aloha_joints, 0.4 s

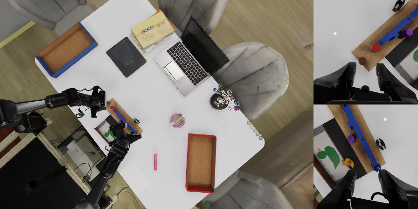R joints 23 106 -84 5 55 -40, 367 -105 100, 16 16 -98, 90 -42 8, 41. L joints -22 110 -73 -13 42 26, 370 113 66, 26 -27 -93, -67 -74 2, 36. Camera 533 -142 1063, 6 7 -100, 77 -64 0
[-0.390, 1.914, -1.271, -0.229, 0.733, 0.461, 0.40, 0.399, 1.847, -1.467, 0.093, 0.965, -0.699, 0.46]

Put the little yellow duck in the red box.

[-0.380, 1.894, -1.276, -0.219, 0.727, 0.477, 0.40, 0.482, 1.745, -1.298, -0.003, 0.821, -0.259, 0.37]
